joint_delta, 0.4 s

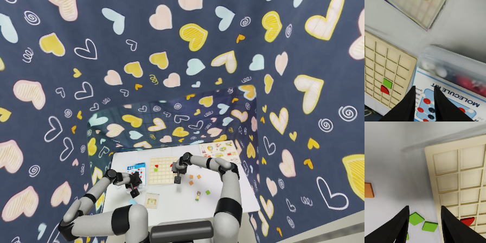R joints -67 18 -87 -73 -34 -19 -54, 452 -12 44, 10 0 -100, 21 98 2, 37. L joints -33 75 -46 -104 -52 -47 -28, 381 259 79, 14 -35 -93, -29 88 -37, 21. Camera -87 -1 1164, 67 -4 -74, -8 -100 -1

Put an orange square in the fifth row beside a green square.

R492572488477529472511502 L500500500500500500500501
